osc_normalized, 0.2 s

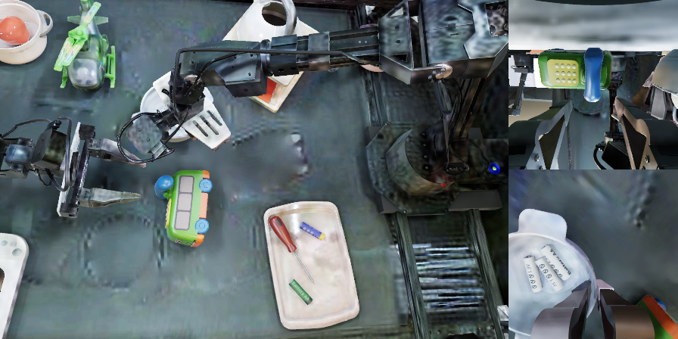R 63 -17 50, 1 1 -100, -78 -63 -2, 3. L -37 80 66, -13 -98 -14, 99 -13 -1, 48. Camera -253 3 713, 33 -18 -92, -7 -98 17

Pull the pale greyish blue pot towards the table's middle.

[0.000, -0.001, -0.003, 0.000, 0.000, 0.000, 1.00, 0.000, -0.003, 0.005, 0.000, 0.000, 0.000, -0.59]
